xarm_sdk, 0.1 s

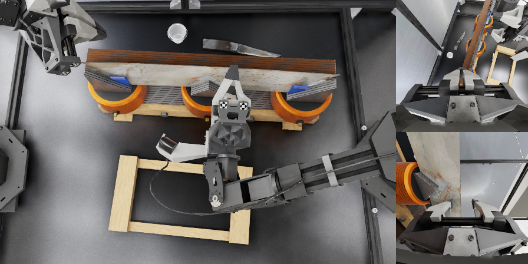R 127 -77 224, 100 -8 2, -2 1 100, 55. L 197 149 265, 24 -62 -75, -96 -27 -8, 0. Camera -129 -23 805, 26 1 -97, -1 -100 -1
right.set_servo_cartesian([126.9, -77.0, 223.6, 88.7, 0.3, 85.4])
right.set_gripper_position(720)
left.set_servo_cartesian([196.6, 149.1, 264.8, -173.8, -40.9, -78.4])
left.set_gripper_position(0)

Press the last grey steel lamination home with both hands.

right.set_servo_cartesian([125.2, -102.3, 239.2, 91.3, 0.5, 85.8])
left.set_servo_cartesian([194.3, 149.2, 263.6, -173.9, -40.9, -78.4])
